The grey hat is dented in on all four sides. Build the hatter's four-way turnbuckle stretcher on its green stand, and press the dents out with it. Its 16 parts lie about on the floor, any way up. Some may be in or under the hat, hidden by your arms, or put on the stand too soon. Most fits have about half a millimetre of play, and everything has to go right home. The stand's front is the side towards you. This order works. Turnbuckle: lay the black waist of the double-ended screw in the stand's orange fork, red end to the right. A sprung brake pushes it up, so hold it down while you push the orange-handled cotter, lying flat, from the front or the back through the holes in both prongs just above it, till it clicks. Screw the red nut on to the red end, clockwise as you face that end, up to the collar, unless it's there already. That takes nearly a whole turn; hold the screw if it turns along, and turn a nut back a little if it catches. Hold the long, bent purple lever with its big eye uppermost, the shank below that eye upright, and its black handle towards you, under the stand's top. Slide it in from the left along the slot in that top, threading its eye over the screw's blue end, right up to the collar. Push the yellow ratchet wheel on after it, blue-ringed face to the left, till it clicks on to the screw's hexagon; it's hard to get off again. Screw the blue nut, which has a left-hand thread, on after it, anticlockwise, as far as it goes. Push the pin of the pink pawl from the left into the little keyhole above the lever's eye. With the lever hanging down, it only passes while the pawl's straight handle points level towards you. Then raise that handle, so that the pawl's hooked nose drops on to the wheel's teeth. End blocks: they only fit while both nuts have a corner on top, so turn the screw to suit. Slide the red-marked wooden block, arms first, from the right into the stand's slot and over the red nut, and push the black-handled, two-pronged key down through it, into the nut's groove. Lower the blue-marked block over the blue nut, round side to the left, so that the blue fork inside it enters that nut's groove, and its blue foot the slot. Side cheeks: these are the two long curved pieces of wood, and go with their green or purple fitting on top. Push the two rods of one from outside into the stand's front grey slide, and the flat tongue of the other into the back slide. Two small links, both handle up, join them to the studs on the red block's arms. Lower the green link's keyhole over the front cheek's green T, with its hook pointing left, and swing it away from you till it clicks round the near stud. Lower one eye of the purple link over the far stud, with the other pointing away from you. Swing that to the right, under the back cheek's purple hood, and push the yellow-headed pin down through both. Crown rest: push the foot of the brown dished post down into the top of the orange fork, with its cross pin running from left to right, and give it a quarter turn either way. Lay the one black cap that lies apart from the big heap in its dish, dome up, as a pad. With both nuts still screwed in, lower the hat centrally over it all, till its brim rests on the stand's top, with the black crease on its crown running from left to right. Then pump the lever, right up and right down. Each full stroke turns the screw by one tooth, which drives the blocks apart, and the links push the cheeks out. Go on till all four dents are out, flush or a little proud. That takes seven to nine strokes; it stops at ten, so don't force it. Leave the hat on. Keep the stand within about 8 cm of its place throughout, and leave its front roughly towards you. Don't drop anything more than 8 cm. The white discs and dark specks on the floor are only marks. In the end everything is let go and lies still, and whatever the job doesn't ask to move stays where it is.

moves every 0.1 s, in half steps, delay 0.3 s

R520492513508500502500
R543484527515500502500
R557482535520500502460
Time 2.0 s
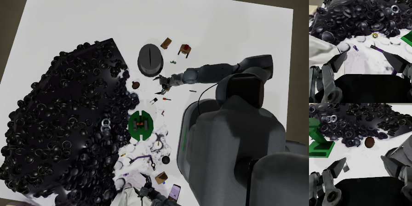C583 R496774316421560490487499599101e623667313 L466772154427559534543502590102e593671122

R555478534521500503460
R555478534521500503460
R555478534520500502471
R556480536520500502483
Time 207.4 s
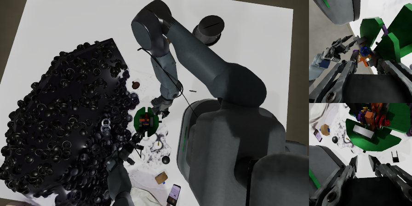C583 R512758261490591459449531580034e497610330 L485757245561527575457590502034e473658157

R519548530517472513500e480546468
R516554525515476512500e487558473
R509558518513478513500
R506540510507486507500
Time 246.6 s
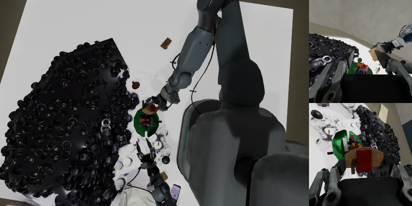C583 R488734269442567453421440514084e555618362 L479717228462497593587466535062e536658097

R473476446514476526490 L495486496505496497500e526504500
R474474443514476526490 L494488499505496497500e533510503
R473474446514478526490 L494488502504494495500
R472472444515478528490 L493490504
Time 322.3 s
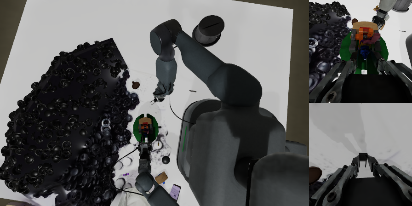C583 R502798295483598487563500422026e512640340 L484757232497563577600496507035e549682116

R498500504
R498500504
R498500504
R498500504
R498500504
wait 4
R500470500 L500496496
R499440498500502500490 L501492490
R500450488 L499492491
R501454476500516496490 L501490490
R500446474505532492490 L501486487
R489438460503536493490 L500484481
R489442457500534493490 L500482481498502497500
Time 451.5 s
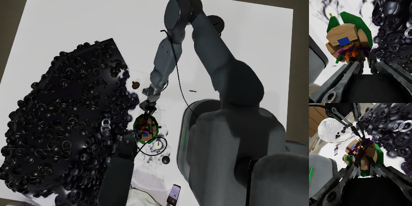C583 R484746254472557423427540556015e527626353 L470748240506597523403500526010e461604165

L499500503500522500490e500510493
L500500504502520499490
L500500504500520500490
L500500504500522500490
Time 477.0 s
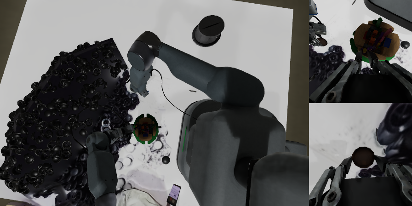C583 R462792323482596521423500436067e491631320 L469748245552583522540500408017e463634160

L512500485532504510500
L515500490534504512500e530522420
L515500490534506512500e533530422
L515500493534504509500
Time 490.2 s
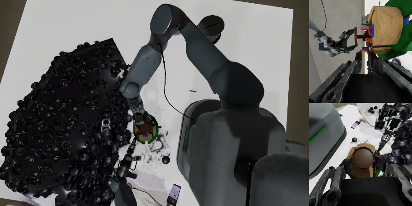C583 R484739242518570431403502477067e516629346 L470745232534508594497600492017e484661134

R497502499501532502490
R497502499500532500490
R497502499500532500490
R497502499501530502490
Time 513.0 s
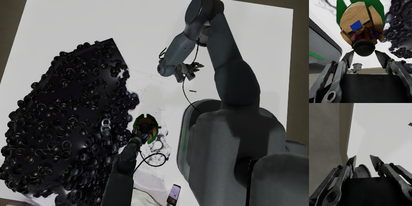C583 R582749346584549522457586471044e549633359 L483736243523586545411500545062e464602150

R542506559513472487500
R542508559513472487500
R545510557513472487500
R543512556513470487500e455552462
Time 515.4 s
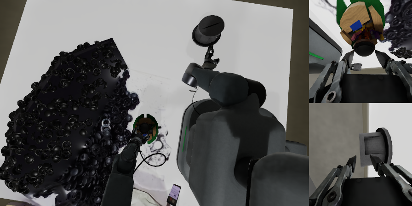C583 R607770402519501598501600499044e551690315 L483736243523586545411500545062e464602150

R502500511
hold
hold
hold
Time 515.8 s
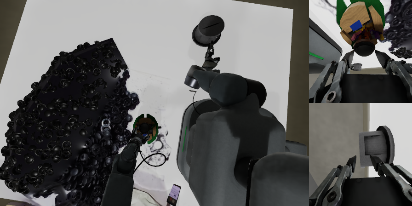C583 R607771404517500599500600499044e554692313 L483736243523586545411500545062e464602150

hold
R503500517500500500487
R506498532500500500487
R505494527500500500491
R504496521
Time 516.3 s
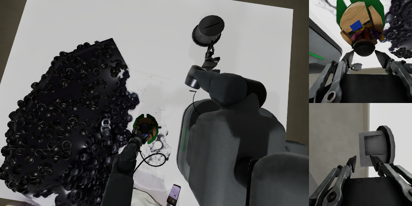C583 R607771405516501599500600499042e555692313 L483736243523586545411500545062e464602150

R503500519
R504498521
R505498518
R502498511
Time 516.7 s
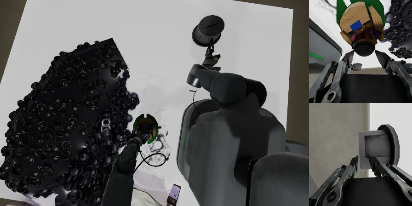C583 R608771410516501599500600499031e557692315 L483736243523586545411500545062e464602150

R502498511
R502500511
R503498512
R504498514
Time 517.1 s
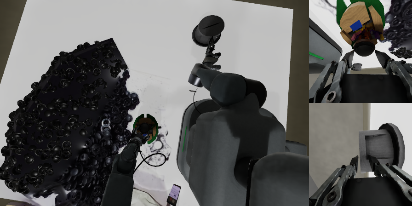C583 R609771413516501599500600499031e559691315 L483736243523586545411500545062e464602150

R504498510
R502498506503500501469
R501498502501500502469
R500500500500500500479e496502493
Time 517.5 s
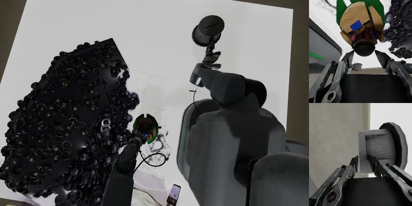C583 R609771415516501599500600499031e561691315 L483736243523586545411500545062e464602150

R499500498500502500479
R494502499500498500479
R496500500
hold
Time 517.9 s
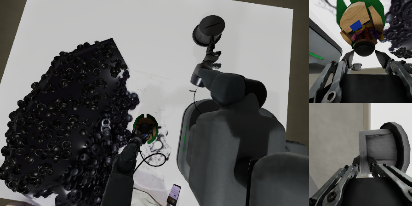C583 R610770416517500599500600500021e562692315 L483736243523586545411500545062e464602150

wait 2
L494472487501498497500
L487446473503496493500
L489450476509488485475
L500468486514482474475
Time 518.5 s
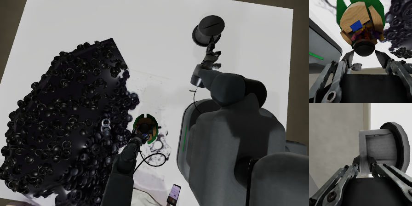C583 R610770416516500599500600500021e562692315 L483736242523586545411501545062e464601148

L503480486514480470483
L497484488514478470500
L498484489514478470500
L498484489511478469500
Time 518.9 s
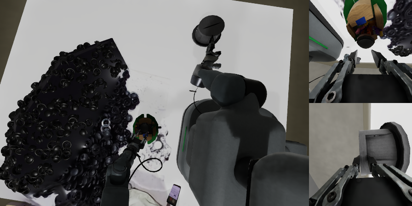C583 R609770416516500599500600500021e562692315 L482726239531579554408510537040e468599138

L497484492510478470500
L496484493510478470500
L499484491510480468500
L497486492509480469500e520538464
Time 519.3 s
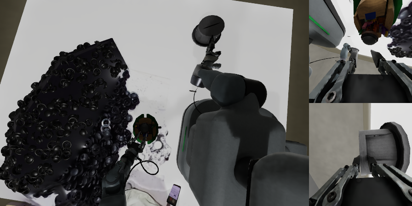C583 R609770416516500599500600500021e562692315 L483722237538565566408529525038e472605129

L497486492507478470500e521536466
L497484492509478469500
L499486491506480468500
L498488489505478466500
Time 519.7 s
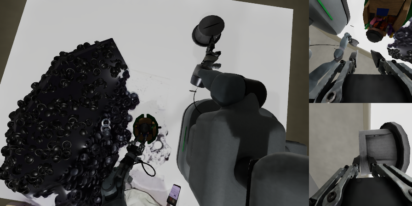C583 R609770416516500599500600500021e562692315 L483718236541551576414549514038e475611123

L501486490505478466500
L502490489503480467500
L502492492503482467500
L499492491505480466500
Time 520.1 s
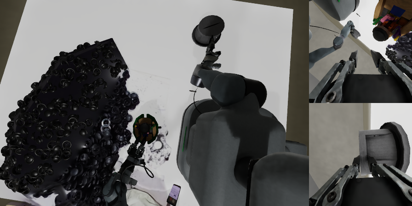C583 R609770416516500599500600500021e562692315 L484715234539537584427568504038e478616118

L501494490504480465500
L502496489502482466500
L501496490502482466500
L501498490502482466500e524524478
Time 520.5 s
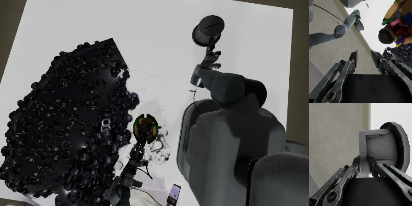C583 R609770416516500599500600500021e562692315 L484712233535525590446584497038e481620115

L502498489502482466500e524524478
L501494490502482466500
L504494491501484464500
L506494491501484464500
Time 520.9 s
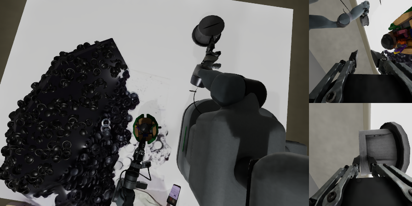C583 R609770416516500599500600500021e562692315 L484711231528516595470595493038e484624112

L508494490501484464500
L508494490501484464500
L508494490501484464500
L508494490503484463500e525512480
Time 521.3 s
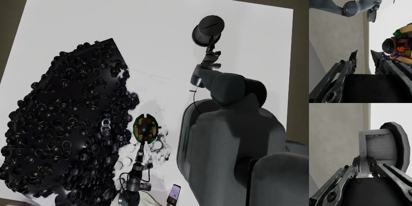C583 R609770416516500599500600500021e562692315 L484710230520510597492599492038e487627109

L508494490503486463500e527512478
L506494491501486464500
L505490492501484464500
L507492493503484463500
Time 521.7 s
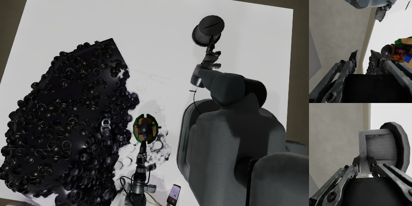C583 R609770416516500599500600500021e562692315 L484709227509504599523597493038e491628106

L511494491503486463500
L508494490503486463500
L508492490503486463500
L509492492504486465500
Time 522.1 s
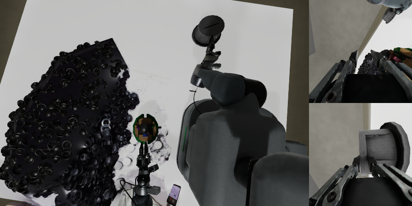C583 R609770416516500599500600500021e562692315 L484707226499502600548587499038e495628103

L508490490504486465500
L508492490503486463500
L508492490504484465500
L508490490505484464500
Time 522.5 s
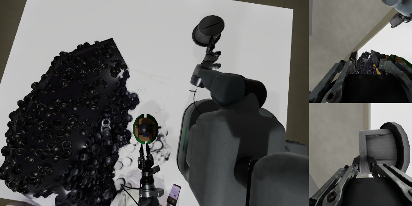C583 R609770416516500599500600500021e562692315 L485706224488502599569572506038e498627100

L510494489505484464500
L508494490505484464500
L508498490505484464500
L508500490506484465500
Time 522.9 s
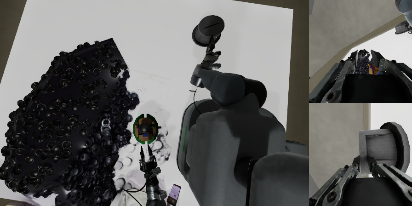C583 R609770416516500599500600500021e562692315 L485705221477504597585551517038e501626098

L508504490506484465500
L508506490505484466500e526502486
L509508487506482465500e531504482
L506506487507480467500
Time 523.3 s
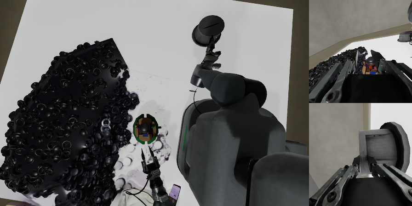C583 R609770416516500599500600500021e562692315 L486706219467508594592526530038e504625096

L507508489507482467500
L508508490509484469500
L507504493504490481500e526504488
L500502500502492489500
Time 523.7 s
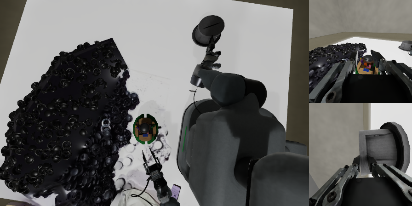C583 R609770416516500599500600500021e562692315 L487708216458513590590502543038e508625094

L494504509502492489500
L496506512502494489500
L496504512504494491500e509514499
L495502508501496494500e517512494
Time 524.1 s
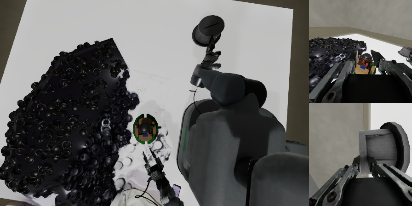C583 R609770416516500599500600500021e562692315 L487710215453517586586489549038e510626093

hold
hold
hold
hold
